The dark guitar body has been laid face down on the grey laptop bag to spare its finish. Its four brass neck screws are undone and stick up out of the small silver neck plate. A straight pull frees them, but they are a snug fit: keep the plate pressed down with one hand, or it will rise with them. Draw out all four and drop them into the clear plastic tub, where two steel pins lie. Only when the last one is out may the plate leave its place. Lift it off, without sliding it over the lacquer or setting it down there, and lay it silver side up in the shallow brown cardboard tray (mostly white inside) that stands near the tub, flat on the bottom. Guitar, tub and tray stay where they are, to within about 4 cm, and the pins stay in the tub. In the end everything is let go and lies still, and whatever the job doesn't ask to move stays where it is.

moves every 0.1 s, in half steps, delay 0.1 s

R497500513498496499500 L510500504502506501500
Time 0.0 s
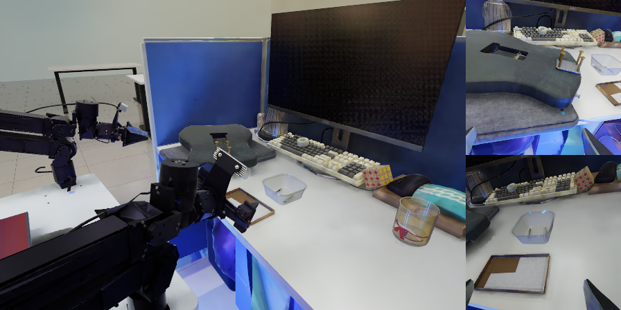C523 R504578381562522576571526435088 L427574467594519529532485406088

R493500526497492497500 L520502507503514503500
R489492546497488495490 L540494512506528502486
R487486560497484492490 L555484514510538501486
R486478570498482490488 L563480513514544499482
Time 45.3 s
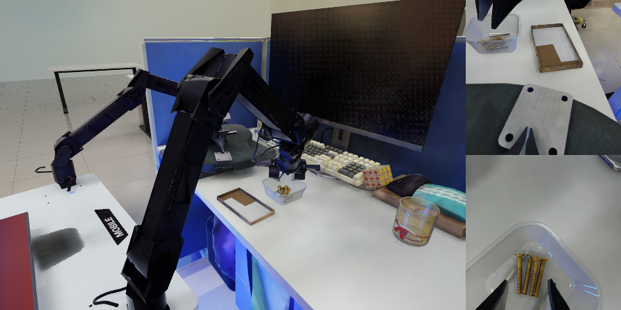C523 R538597430508580559599503483029 L492590467542546422412498452000

R499444467504500498500 L501476498509476511510
R499444456504502498508 L509472502512466511519
R497454449506502500508 L513476498514462512513
R498464442506502500513 L511484499514458515520
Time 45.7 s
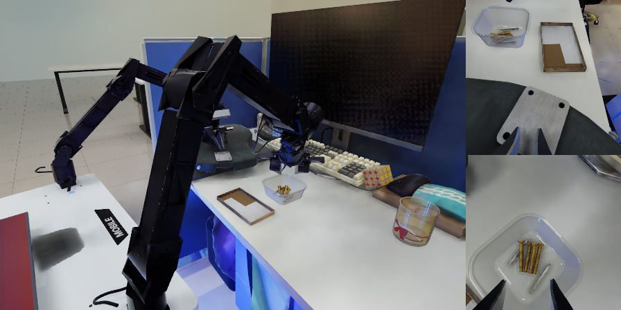C523 R538587423509579561598503482035 L491586466549552430420494440018

R500468439507500498510 L510486504514456515514
R500470439508500497515 L510486506512456513517
R500472439510500498510 L510490506512456513511
R502472440510500498514 L510494506512456513515
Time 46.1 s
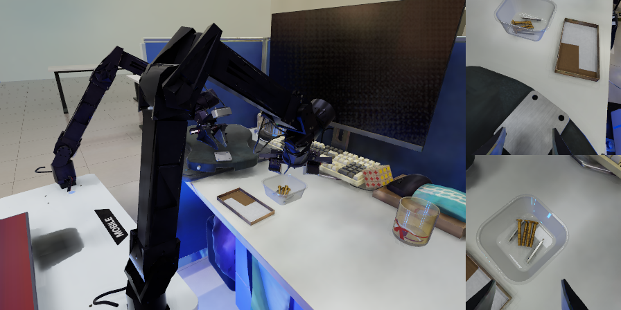C523 R539582411510576564598503481053 L491584465558562447438490422042

R502472440510502498510 L509494508512454513510
R499472441508500497515 L508496509512454513513
R499474443508500497510 L508496509512456511509
R498484463506500500505 L508496509510470506505
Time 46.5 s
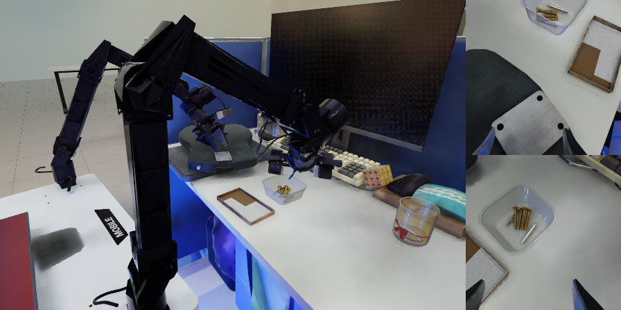C523 R540577399513572568598503479071 L491585464562571465461490409059

R497486470506500500510 L508494512509472505508
R497486470506498500510 L505496512509474505508
R498486469506500500505 L505494510510474504505
R497488476 L505494510509478502500
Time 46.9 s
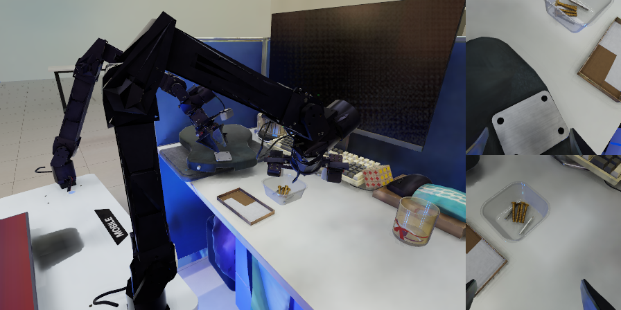C523 R540574393514569571597503478083 L491585464561576477475491404068

R496490480 L506494511510476504507
R498490485503498500500 L506494511510474504507
R499490486 L505494510509472505500
R498492490 L504492511509476505500
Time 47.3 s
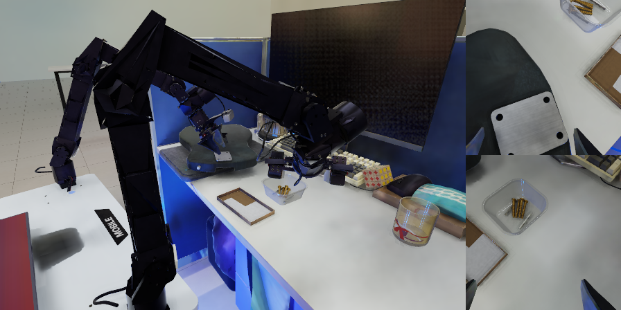C523 R540573389514568572597503478083 L491586463560579487488493401075

R498492496 L502494513510470506507
R498494499 L504496511513462509507
R499494502 L503498508514456512510
R499494502 L502502510514456512507
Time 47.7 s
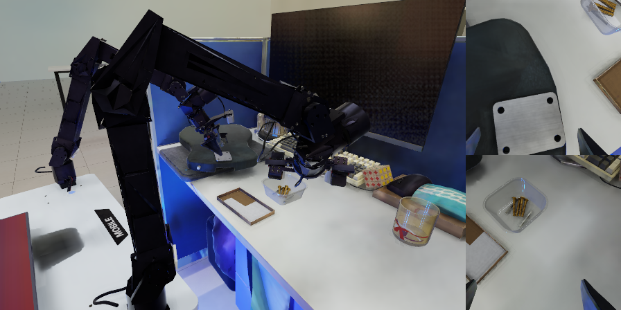C523 R540572387514568572598503478083 L491586463556583500505497400082

R499494502 L499504513510470506500
R499494502 L500500516509484502500
R499496502 L502494515507492498500
L504494514507494498500
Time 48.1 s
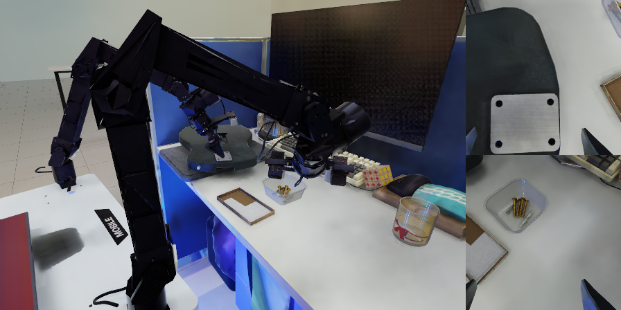C523 R539572387514568572598504478083 L490587462551586509518500402087

L504494514505494497500
L505494515505494497500
L505494510505496497500
L505496507
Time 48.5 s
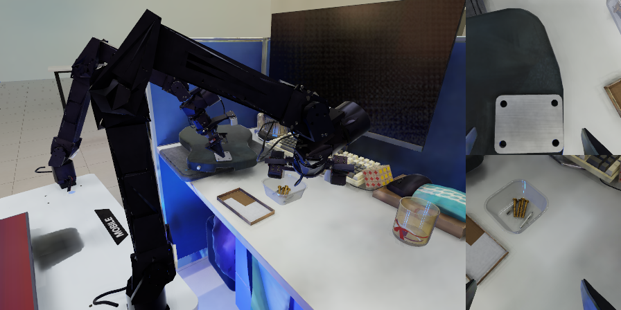C523 R539572387514568572598503478083 L490587463551586511520501402087

L503496505
hold
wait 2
L500508500
L501516498503500500500
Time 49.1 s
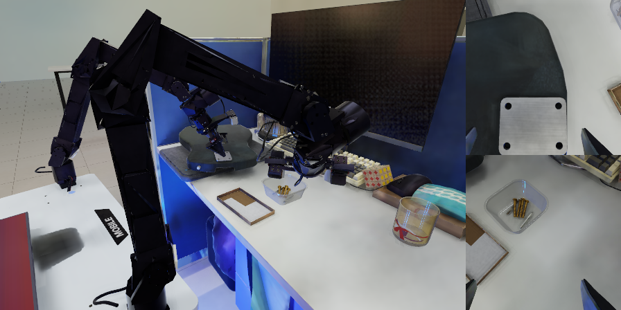C523 R539572387514568572598503478083 L491586464551585513521502402087

L498524499
L497530497506500502500
L498526496
L498522496
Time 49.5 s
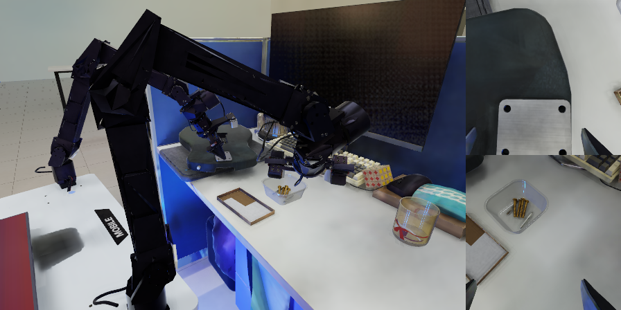C523 R539572387514568572598503478083 L491590464552584515521504402087

L498514499
L498510499
L497508497499500502460
L497506497499500502460
